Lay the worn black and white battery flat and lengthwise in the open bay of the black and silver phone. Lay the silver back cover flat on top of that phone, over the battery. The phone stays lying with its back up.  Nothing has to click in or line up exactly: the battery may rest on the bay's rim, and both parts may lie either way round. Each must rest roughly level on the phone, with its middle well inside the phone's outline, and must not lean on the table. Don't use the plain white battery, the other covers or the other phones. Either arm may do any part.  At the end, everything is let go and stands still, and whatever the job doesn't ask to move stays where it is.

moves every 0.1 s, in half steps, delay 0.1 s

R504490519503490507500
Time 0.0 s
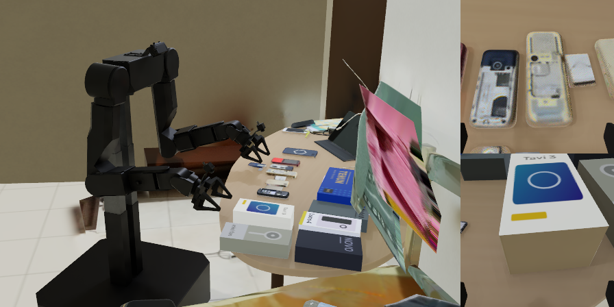C520 R495689631587536466464499407099e379686664 L535689738573562470463498407099e435686788

R506482543506478516500 L499498504
R522458564506462523493 L499498504
R534442567502454528492
R551442557498450528491
R556458553498450530495
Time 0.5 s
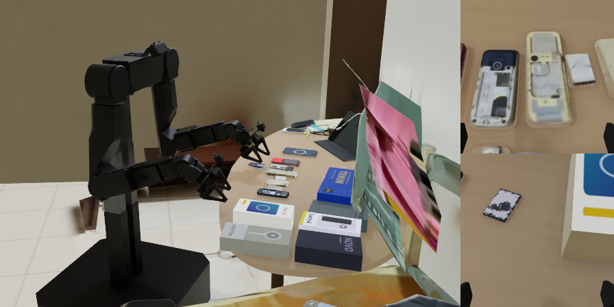C520 R498685646580559494492501400090e387684655 L535689738573562470463498407099e435686788

R560482537494452533492
R564504527492450536495
R566524514487452540495
R570530505485454539500
R566542500483454539500e620406422
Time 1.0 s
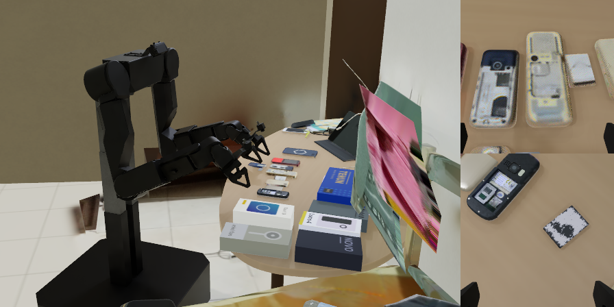C520 R513681657555581522539498408080e415673637 L535689738573562470463498407099e435686788

R566552490478454538500e621390431
R555564470470454540500
R554570472473458539500
R539568483478466531500
R528560495483474525500e587422519
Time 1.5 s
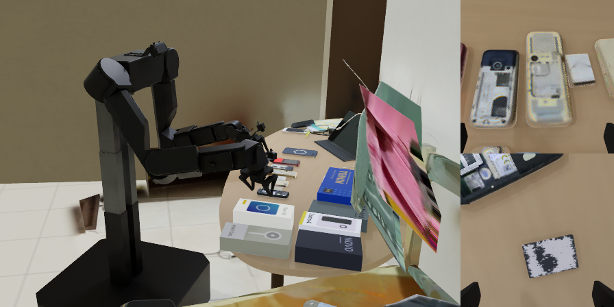C520 R528690654520596517575496434079e443649626 L535689738573562470463498407099e435686788

R512548494486480520500e560438512
R501540484484486516500
R503524495492492509500
R503518507495492507500
R503510507
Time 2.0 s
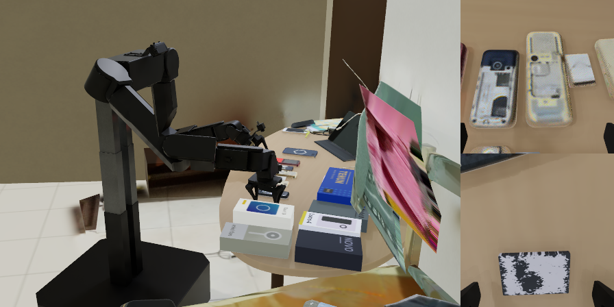C520 R530699651507599509585499447079e455638629 L535689738573562470463498407099e435686788

R503504507
R502502508
R502502508
R502502508
R502502508
R502502508
R503500507
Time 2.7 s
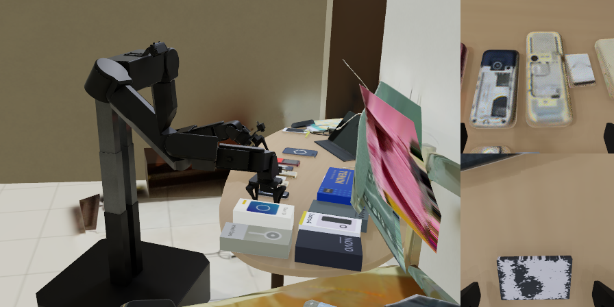C520 R530700652505600508585499448079e457637630 L535689738573562470463498407099e435686788

hold
hold
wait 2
R499504497
R496508495503500499500
R497510493
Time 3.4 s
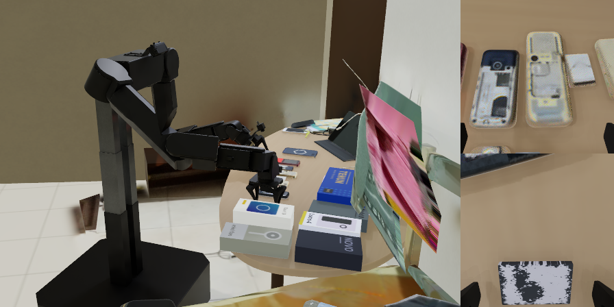C520 R531700652506599509585500448079e457637630 L535689738573562470463498407099e435686788

R497512493
R496512492
R498510496
R497508498
R497508498
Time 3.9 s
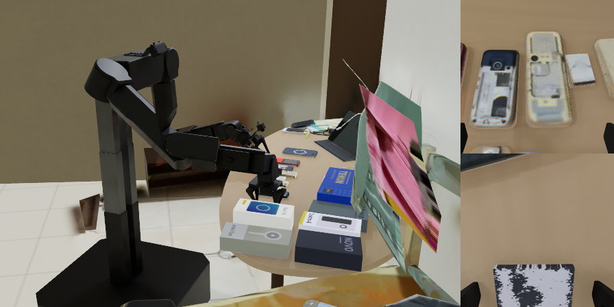C520 R531702652506599509585500448079e457637630 L535689738573562470463498407099e435686788

R499506502499500502466
R497506501499502502466
R498506499499502502481
R496506499500500500495
R496506499500500500494
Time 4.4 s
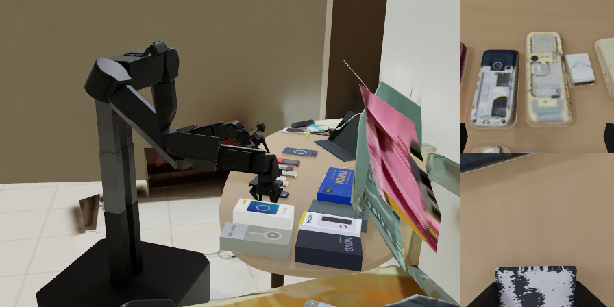C520 R531702652506599509585500448052e458637630 L535689738573562470463498407099e435686788

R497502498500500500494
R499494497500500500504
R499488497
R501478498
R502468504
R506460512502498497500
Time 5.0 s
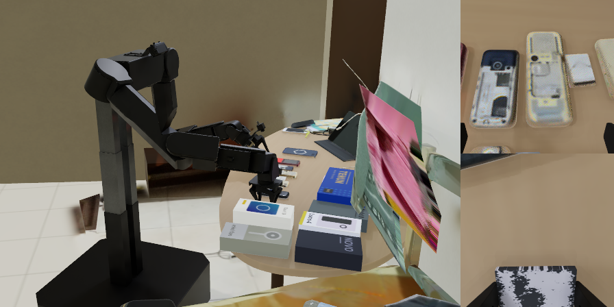C520 R530701652504600508585501448052e458637630 L535689738573562470463498407099e435686788

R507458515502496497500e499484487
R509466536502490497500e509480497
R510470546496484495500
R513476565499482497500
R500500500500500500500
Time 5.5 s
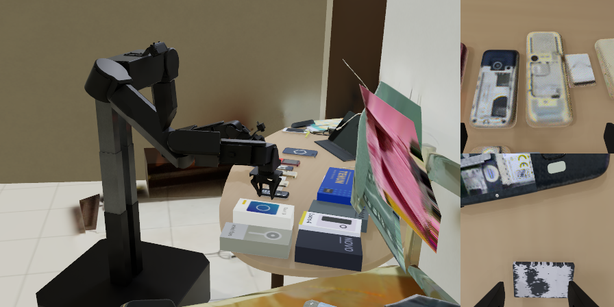C520 R531695658503600508589501454045e459635630 L535689738573562470463498407099e435686788

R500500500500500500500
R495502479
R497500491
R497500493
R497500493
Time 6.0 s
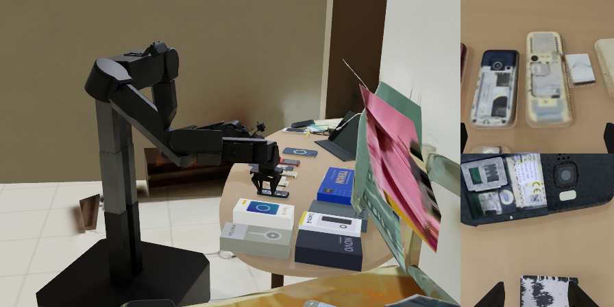C520 R531695661504600508590500456045e460635632 L535689738573562470463498407099e435686788

R497500483500504500534
R495502472500506500534
R492508458501508498520
R493514451501508498500
R495510462500506500500e493486478
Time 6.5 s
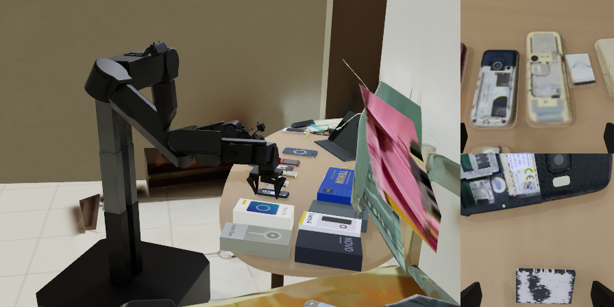C520 R531695658505600508589500454078e459635631 L535689738573562470463498407099e435686788

R495514472500506500500e496486485
R495516472497504501500
R499508470497506501500
R498508474
R499512477
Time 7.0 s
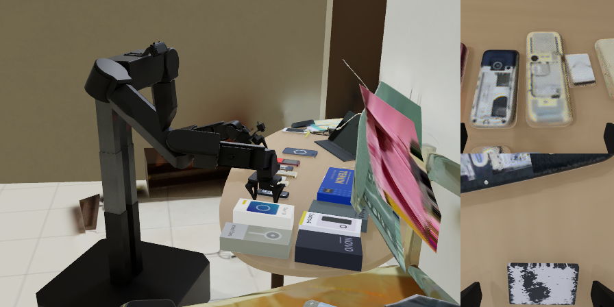C520 R530700655504599510587501452078e458634629 L535689738573562470463498407099e435686788

R496510481
R497510483
R499510487
R497512486
R498508492
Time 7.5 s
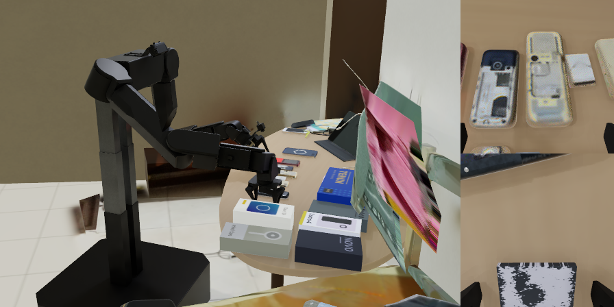C520 R530702653505599509587500450078e458634629 L535689738573562470463498407099e435686788

R499506494
R499508494
R497508493
R496506495
R497504493
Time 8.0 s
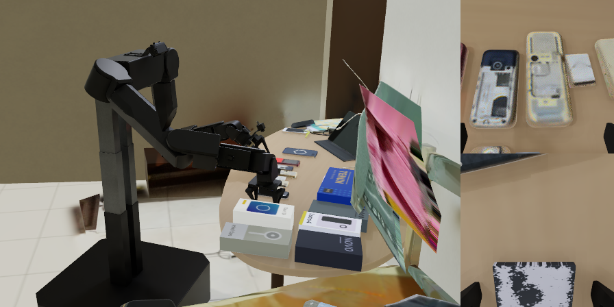C520 R530703652505599509587500451078e458634629 L535689738573562470463498407099e435686788

R498504496
R498504496
R498504496
R499502494
R498502496
R498504496500502500489
R499504497500500500489
R498504499500500500472
R498504496497502501478
R498500503500500500490
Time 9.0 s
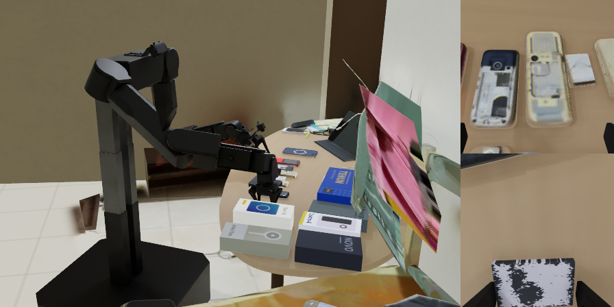C520 R530702652505599508587500450054e458633629 L535689738573562470463498407099e435686788

R495500504500498500494
R497500505503498499494
R497502505503498499494
R498500503502500501504
R497500505
R498500503
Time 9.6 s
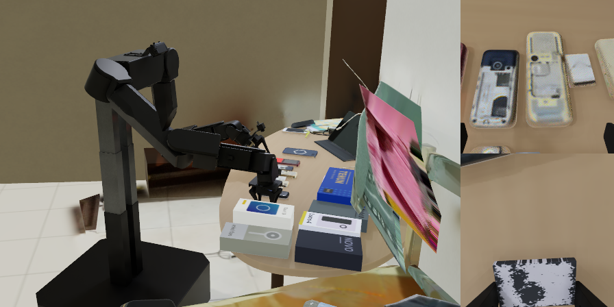C520 R530702651505600508586499449052e458633629 L535689738573562470463498407099e435686788

R498500506
R498500506
R499500504
hold
hold
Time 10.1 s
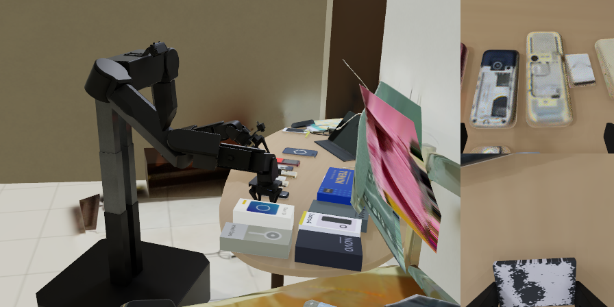C520 R530702651505600508586500449052e458633629 L535689738573562470463498407099e435686788

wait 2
R499496502
R499490502
R500482500
R504472498
R509460501499498494500
R509454504499498494500
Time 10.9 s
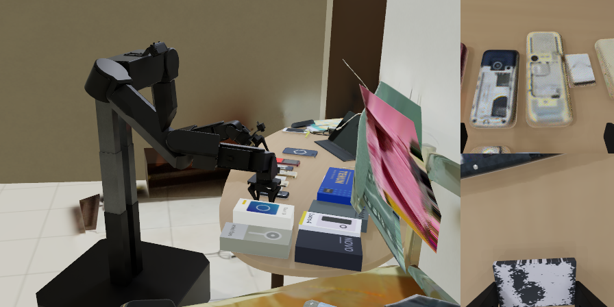C520 R529701653503600509587502450052e458634629 L535689738573562470463498407099e435686788

R514456529501494496500
R519462550499490494500
R522470566499486494500e530478523
R523476586501482496500e538476533
R520480553495486497500
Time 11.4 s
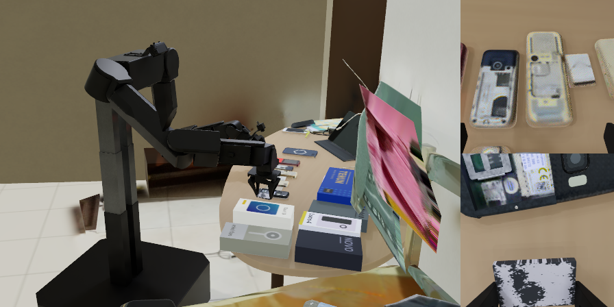C520 R529696662502599510589502455052e459634630 L535689738573562470463498407099e435686788

R521482544499492494500
R517486536498492496500
R516488540498492496500
R517488539498492496500e526476523
R516492523497494498500e523472516
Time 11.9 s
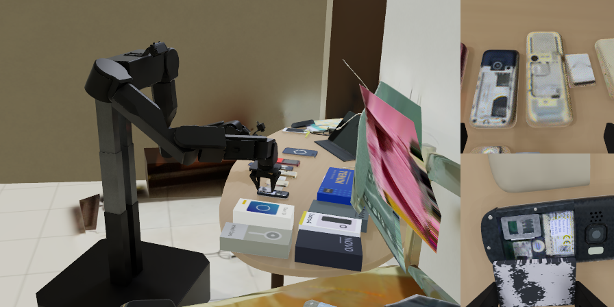C520 R531696673503599511592502461052e463633635 L535689738573562470463498407099e435686788

R513494509494496498500
R515496510
R513498514497496498500
R511496508
R512500504
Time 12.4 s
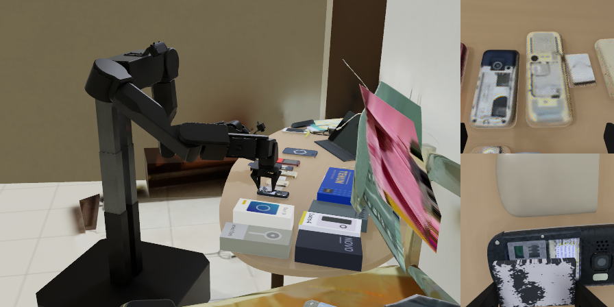C520 R532697677502599511593502464052e466631638 L535689738573562470463498407099e435686788

R511504498
R510500500
R509494501
R508492503
R508492503
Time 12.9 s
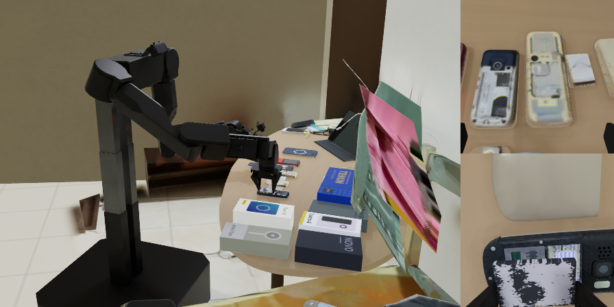C520 R532699677502599510593501464052e466631639 L535689738573562470463498407099e435686788

R508492503
R510490502
R509492501e508486503
R507492500
R505494496
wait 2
